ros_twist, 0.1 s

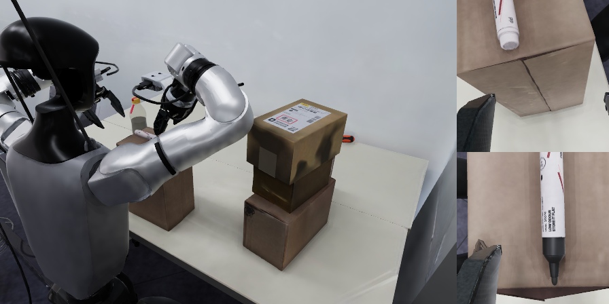R 222 -27 265, 3 52 -85, 100 0 3, 54. L 203 141 247, -2 -76 -65, -97 18 -17, 55. Camera -273 -499 595, 73 46 -51, 53 -85 1

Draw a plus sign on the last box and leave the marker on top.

right_twist: {linear: {x: -0.006, y: -0.067, z: 0.013}, angular: {x: 0.23, y: -0.08, z: -0.06}}
right_gripper: {position: 0.055}
left_twist: {linear: {x: 0.000, y: 0.000, z: 0.000}, angular: {x: 0.00, y: 0.00, z: 0.00}}
left_gripper: {position: 0.055}
